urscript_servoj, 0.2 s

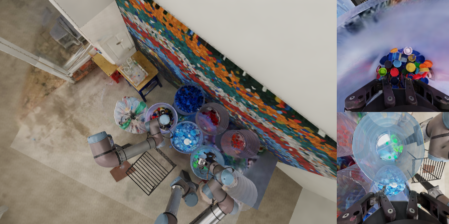R joints 71 -112 104 -80 -69 -84, 375 -273 375, 8 35 -93, -91 41 7, 61. L joints 47 -73 103 -120 -90 -54, 505 102 123, 0 0 -100, -20 98 0, 41. Camera 476 56 1569, 8 4 -100, 43 -90 0
servoj([1.2421, -1.9593, 1.8180, -1.3927, -1.2103, -1.4615]) # right
rq_move(77) # right
servoj([0.8268, -1.2702, 1.7963, -2.0895, -1.5758, -0.9378]) # left
rq_move(135) # left

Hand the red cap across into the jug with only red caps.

servoj([1.2520, -1.9517, 1.8109, -1.3938, -1.2027, -1.4633]) # right
rq_move(78) # right
servoj([0.8256, -1.2624, 1.7999, -2.0998, -1.5754, -0.9393]) # left
rq_move(136) # left
